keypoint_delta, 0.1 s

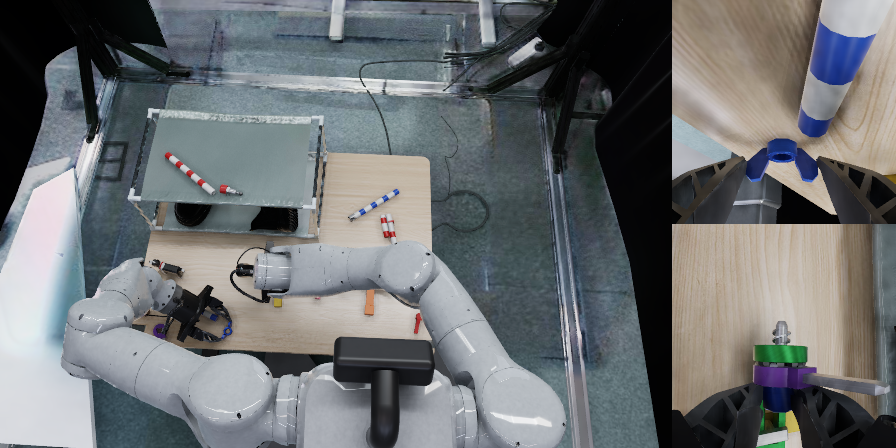R -185 1247 382, -26 92 29, 7 -28 96, 21. L -290 1281 241, 64 72 -28, 40 0 92, 47. Camera 1304, 0 92 38, 100 0 0

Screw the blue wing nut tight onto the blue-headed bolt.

R500500500501497512499504488 L500492500495500488505500511
